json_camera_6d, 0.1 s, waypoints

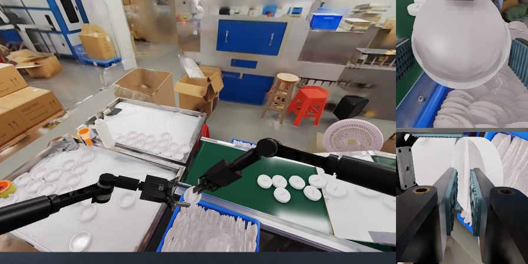R -2 252 693, -64 58 49, 76 49 42, 10. L -38 285 716, 93 29 24, 0 64 -77, 78. Base. Camera 838, -1 -76 -65
{"right": {"position": [-0.002, 0.252, 0.693], "rotation": [-0.005, -0.650, 0.760, 0.764, 0.488, 0.422], "gripper": 0.010}, "left": {"position": [-0.038, 0.285, 0.716], "rotation": [0.372, -0.714, -0.593, -0.001, 0.638, -0.770], "gripper": 0.078}, "base": [0.000, 0.000, 0.000]}

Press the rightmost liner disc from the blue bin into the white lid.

{"right": {"position": [0.012, 0.246, 0.686], "rotation": [0.006, -0.652, 0.758, 0.763, 0.493, 0.419], "gripper": 0.012}, "left": {"position": [-0.038, 0.285, 0.716], "rotation": [0.374, -0.713, -0.594, -0.001, 0.640, -0.769], "gripper": 0.066}, "base": [0.000, 0.000, -0.001]}
